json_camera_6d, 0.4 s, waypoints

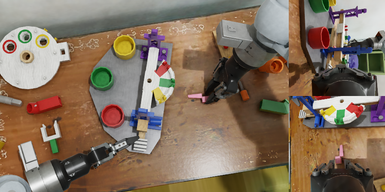R 160 3 867, -31 49 82, 4 -85 52, 26. L -20 97 791, 87 -37 33, 23 -28 -93, 0. Camera 864, -2 -23 -97
{"right": {"position": [0.160, 0.003, 0.867], "rotation": [-0.951, -0.190, -0.242, 0.037, -0.851, 0.523], "gripper": 0.026}, "left": {"position": [-0.020, 0.097, 0.791], "rotation": [-0.441, -0.883, 0.160, 0.230, -0.283, -0.931], "gripper": 0.000}}

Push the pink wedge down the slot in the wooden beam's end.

{"right": {"position": [0.155, 0.010, 0.864], "rotation": [-0.978, -0.015, -0.210, -0.033, -0.974, 0.224], "gripper": 0.028}, "left": {"position": [-0.020, 0.097, 0.791], "rotation": [-0.441, -0.883, 0.159, 0.230, -0.283, -0.931], "gripper": 0.000}}
